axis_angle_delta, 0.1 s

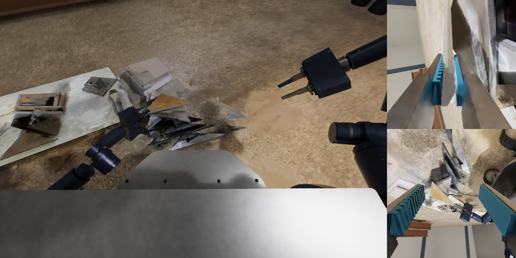R 521 -381 493, 5 64 -77, -100 9 0, 58. L 542 250 297, 82 -41 -39, -34 20 -92, 10. Base. Camera 153 -2 890, 44 -1 -90, -1 -100 1

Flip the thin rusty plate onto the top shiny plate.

right position: 0.0 0.0 0.0; gripper: 5.7
left position: -0.3 0.2 -1.1; rotation: -0.24 -0.97 0.00 2.0; gripper: 0.0
base: 0.0 0.0 0.0
